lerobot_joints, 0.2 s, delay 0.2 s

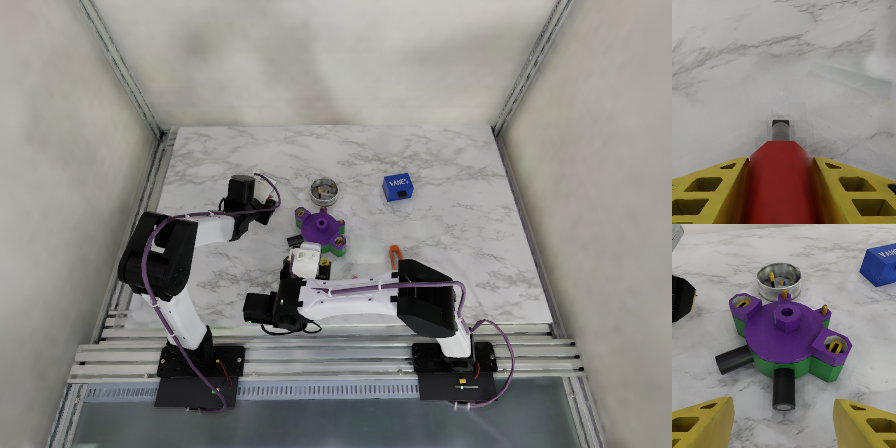R joints 84 115 87 -63 64 92, 199 43 144, 89 -13 -43, -15 -99 0, 51. L joints -14 103 48 14 0 14, 437 184 50, 73 -21 -65, -42 -89 -18, 30. Camera -171 -4 943, 51 -2 -86, -1 -100 1
{"right_j1.pos": 83.9, "right_j2.pos": 115.2, "right_j3.pos": 86.6, "right_j4.pos": -63.0, "right_j5.pos": 64.3, "right_j6.pos": 92.0, "right_grip.pos": 55, "left_j1.pos": -13.9, "left_j2.pos": 102.7, "left_j3.pos": 48.4, "left_j4.pos": 13.8, "left_j5.pos": -0.1, "left_j6.pos": 14.5, "left_grip.pos": 32}

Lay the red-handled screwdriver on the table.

{"right_j1.pos": 83.9, "right_j2.pos": 115.2, "right_j3.pos": 86.6, "right_j4.pos": -63.0, "right_j5.pos": 64.3, "right_j6.pos": 92.0, "right_grip.pos": 56, "left_j1.pos": -9.9, "left_j2.pos": 104.5, "left_j3.pos": 34.0, "left_j4.pos": 49.8, "left_j5.pos": 0.8, "left_j6.pos": 1.4, "left_grip.pos": 0}
